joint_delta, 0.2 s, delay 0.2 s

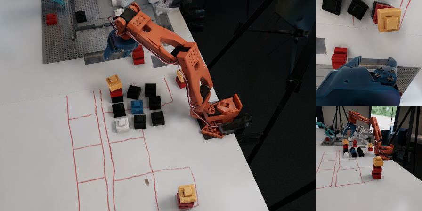R joints 46 25 -41 94 55, 190 -196 103, 15 -19 -97, 98 13 12, 44. Camera 214 303 658, -13 -50 -85, -97 25 0

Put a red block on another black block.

R680573478446603501
